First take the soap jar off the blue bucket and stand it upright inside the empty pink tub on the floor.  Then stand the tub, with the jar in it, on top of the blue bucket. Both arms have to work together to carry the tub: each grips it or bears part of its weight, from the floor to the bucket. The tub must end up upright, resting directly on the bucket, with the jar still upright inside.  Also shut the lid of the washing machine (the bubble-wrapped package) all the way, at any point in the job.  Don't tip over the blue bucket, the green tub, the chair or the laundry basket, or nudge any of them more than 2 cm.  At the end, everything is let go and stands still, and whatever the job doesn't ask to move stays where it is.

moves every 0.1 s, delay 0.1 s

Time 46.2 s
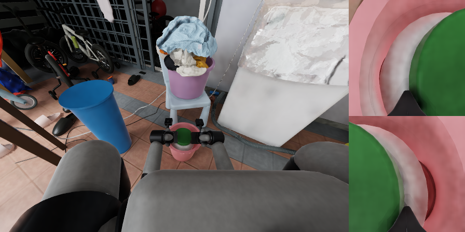C546 R531663355477582553597519514000e555612251 L499661354526581553597478486000e475613250

R485496503502497505500e499506501 L507502500e501506500
R485497503502498504500e499506501 L507502500e501506500
R484496502502498504500e499504501 L507501500e501505500
R485496503502497504500e499505501 L507501500e501505500
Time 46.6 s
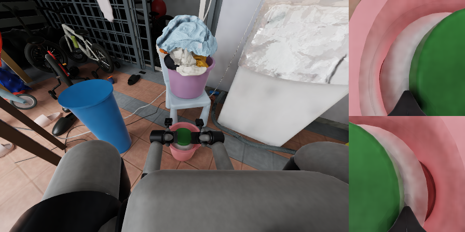C546 R531663355477582553597519513000e555612251 L499661355526581553597478486000e475613250

R485496502502497505500e498506501 L507502500e501506500
R484496502502497505500e499505501 L507502500e501505500
R484494502502497504500e499502501 L507500500e501503500
R485494502501497504500e499502501 L508499500e501502500
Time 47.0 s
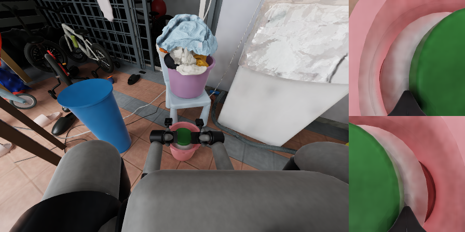C546 R531662355477582553597519514000e555612252 L499661354526581553597478486000e475612251

R485493502502497504500e499502501 L507499500e501502500
R485493502502497504500e499502501 L507499500e501502500
R485493502502497505500 L508499500
R485493502502497505500 L508499500
R485493502502497504500 L507499500
R485493502502497504500 L507499500
R485493502502497504500 L507499500
R485493502502497504500 L507499500
R484493502502497504500 L508499500
R484493502501497504500 L507499500
R485493502502497504500 L507499500
R485493503502497505500 L508499500
R485493503502497505500 L508499500
R484493502502497504500 L507499500
R485493502502497504500 L507499500
R485495503498498504500 L508501501497500499500
R485498503494498504500 L507503501493500499500
R485499505492498504500 L507503503491500499500
R484497506492499504500 L507502504491500499500
R484497506492499503500 L507502504491500499500
